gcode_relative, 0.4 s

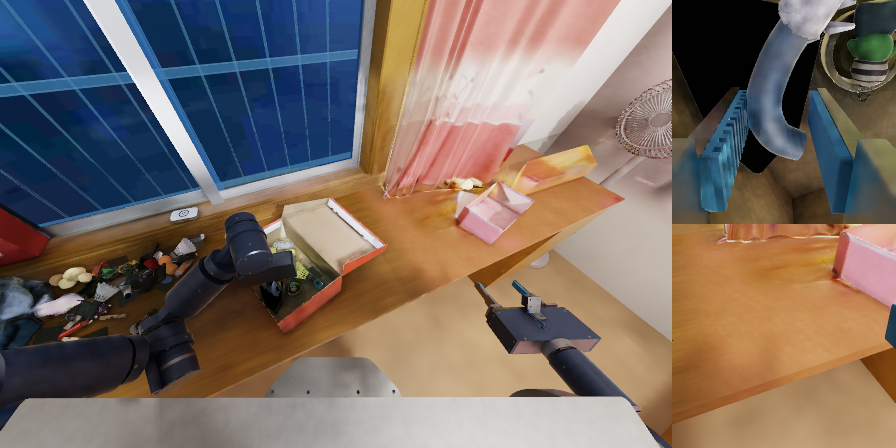R 379 -427 192, 93 1 -38, 2 -100 3, 91. L 425 183 76, 0 0 -100, 21 -98 0, 26. Base. Camera 152 -3 716, 64 -1 -77, 0 -100 1

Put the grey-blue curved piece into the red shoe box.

T2 G91 G1 X-0.5 Y-1.4 Z-3.1 A-0.1 B0.1 C0.1 S0.0
